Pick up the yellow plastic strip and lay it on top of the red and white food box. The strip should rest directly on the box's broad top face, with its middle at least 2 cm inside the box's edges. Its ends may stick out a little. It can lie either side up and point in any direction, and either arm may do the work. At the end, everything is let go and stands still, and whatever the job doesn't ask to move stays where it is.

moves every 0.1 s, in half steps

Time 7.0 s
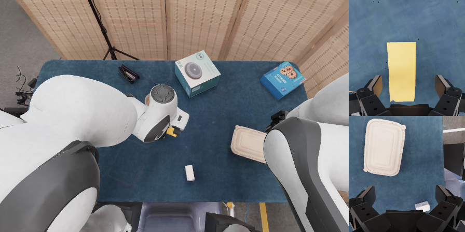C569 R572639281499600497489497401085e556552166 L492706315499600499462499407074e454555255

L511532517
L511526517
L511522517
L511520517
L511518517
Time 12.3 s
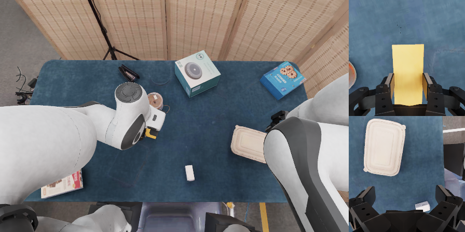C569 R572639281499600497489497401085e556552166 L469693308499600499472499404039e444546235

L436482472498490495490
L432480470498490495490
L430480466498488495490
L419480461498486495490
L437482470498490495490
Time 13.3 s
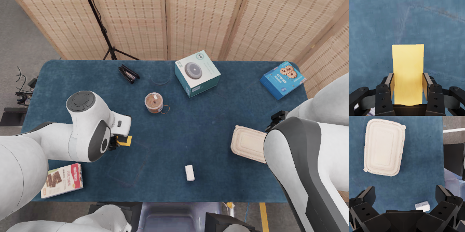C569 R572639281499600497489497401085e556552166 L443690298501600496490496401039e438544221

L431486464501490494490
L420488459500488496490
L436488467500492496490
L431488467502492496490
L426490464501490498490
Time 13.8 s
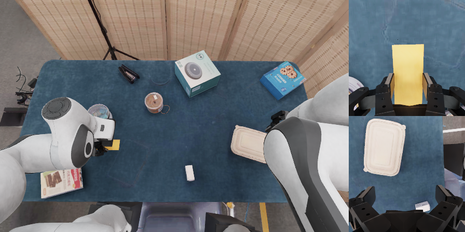C569 R572639281499600497489497401085e556552166 L432690292503600496500496400039e437544214

L414490458501488498490
L431490467501492498490
L429492464501492498490
L426492460501492498490
L415494454499490497490
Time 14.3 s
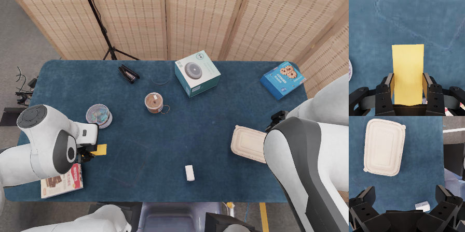C569 R572639281499600497489497401085e556552166 L419689286504600495509495401039e436544210

L433494464501494498490
L431494463501492498490
L429496459501492498490
L419496452501490498490
L437496461501494498490
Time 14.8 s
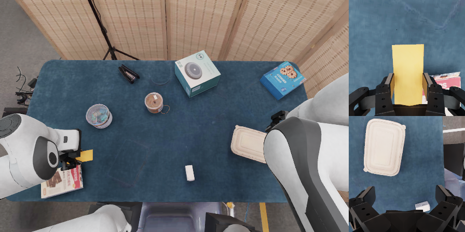C569 R572639281499600497489497401085e556552166 L406690279505600495518494402039e436544208

L433498459501492498490
L431500456501492498490
L420504450499490497490
L435504460499492497490
L432510456
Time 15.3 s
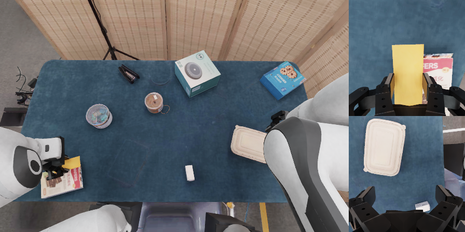C569 R572639281499600497489497401085e556552166 L395690272507600496527494404039e436545207

L429516455
L422520451
L429520459
L438530464
L450534470
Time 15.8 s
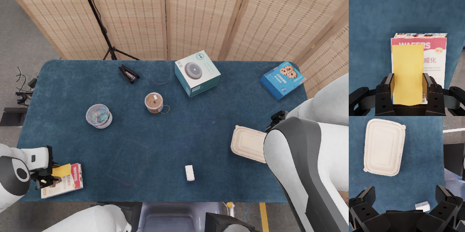C569 R572639281499600497489497401085e556552166 L387693265508600496528494404039e434545209

L458538472
L462536474
L464532475
L464526477
L465522480
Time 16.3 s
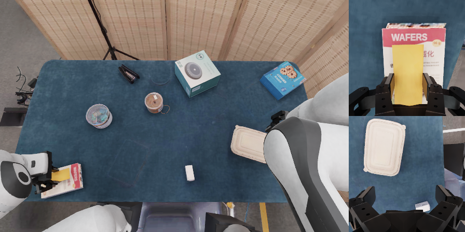C569 R572639281499600497489497401085e556552166 L384698261508600495528493404039e429544215

L467520481
L467520481
L469518482
L472514485
L474512489
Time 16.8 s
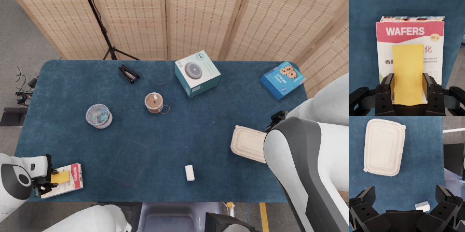C569 R572639281499600497489497401085e556552166 L383700259507600495527493404039e427545217

L475508492
L476506494
L476506494
L476506494
L480506494
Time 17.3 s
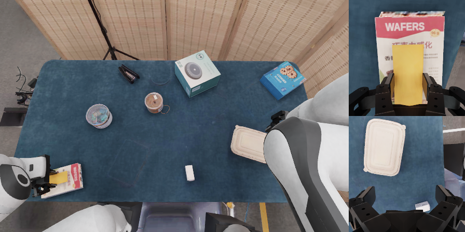C569 R572639281499600497489497401085e556552166 L381700259507600495526493404039e426545219

L488506496
L496504500
hold
L503500504
L504498505
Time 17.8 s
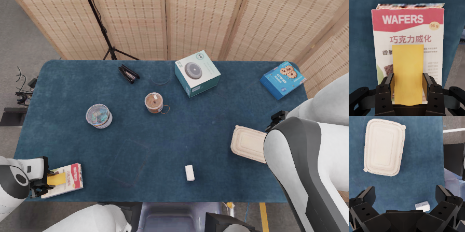C569 R572639281499600497489497401085e556552166 L379701258507600494526493404039e425545221

L504498505
L504498505
L503498504
L504498502
hold
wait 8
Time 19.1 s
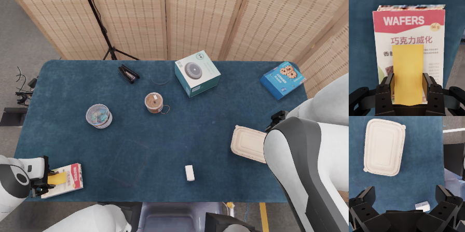C569 R572639281499600497489497401085e556552166 L380701258507600494525493404039e425545221

L502498501502498501527
L502498501502498501527
L502498501502498501527
L503498499500498500520
L503498499500498500508
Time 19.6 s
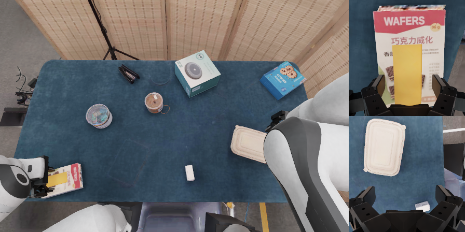C569 R572639281499600497489497401085e556552166 L380701258507600495526493404066e425545221

hold
hold
hold
hold
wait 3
L499470497
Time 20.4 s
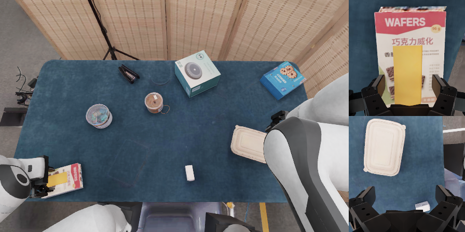C569 R572639281499600497489497401085e556552166 L380701258507600495527493404066e427545218

L499442497
L498402499
L494370504
L491392504
L492428503504502505500
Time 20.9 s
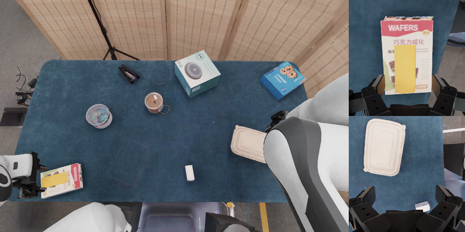C569 R572639281499600497489497401085e556552166 L380685259508600495527493404066e438545203

L496468500
L500496496
L502510492495504502500
L499510493495504502500
L497508496
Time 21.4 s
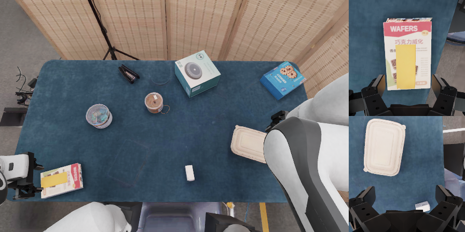C569 R572639281499600497489497401085e556552166 L380683258507600496526495404066e443547197

L495506497
L494504499
L495504502
L494502504
L494500504
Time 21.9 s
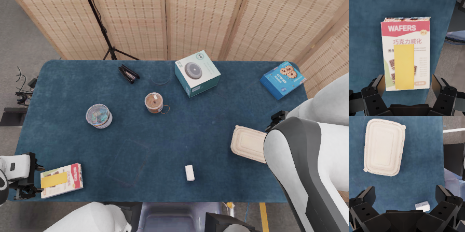C569 R572639281499600497489497401085e556552166 L380684258507600495526494404066e442546198

L494498504
L495498502
L496498503
hold
hold
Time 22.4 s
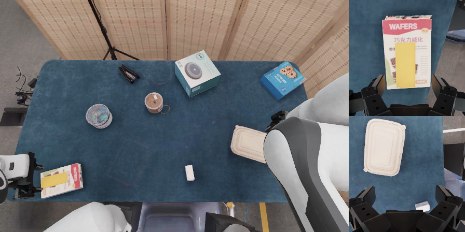C569 R572639281499600497489497401085e556552166 L380683258506600495526494404066e442546198

hold
hold
hold
hold
hold
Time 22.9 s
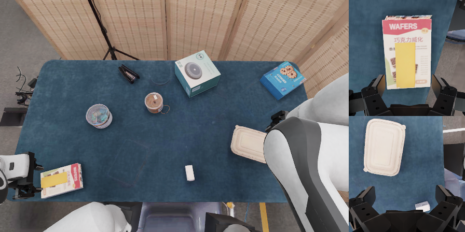C569 R572639281499600497489497401085e556552166 L380683258506600495526494404066e442546198

hold
hold
hold
hold
hold
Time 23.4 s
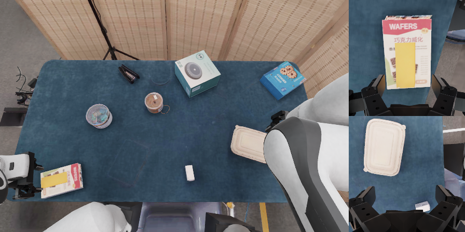C569 R572639281499600497489497401085e556552166 L380683258506600495526494404066e442546198

done
